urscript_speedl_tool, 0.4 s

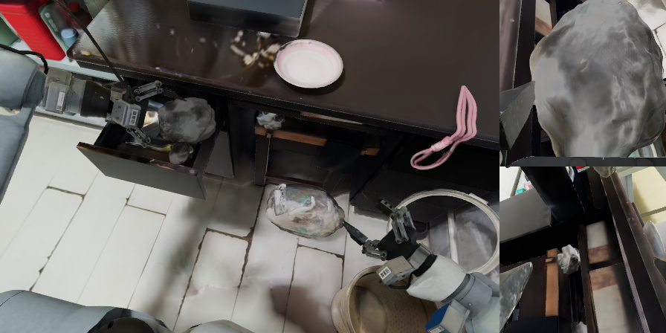R 211 536 195, -67 10 74, 14 -95 26, 101. L -148 487 375, 84 53 12, -30 63 -71, 92. Camera 1195, 0 88 48, 100 0 0

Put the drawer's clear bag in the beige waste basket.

speedl(in_tool([0.099, 0.074, 0.097, 0.28, 0.29, -0.55]), a=5) # right
rq_move(0) # right
speedl(in_tool([0.155, 0.029, 0.170, 0.02, 0.09, -0.27]), a=5) # left
rq_move(127) # left
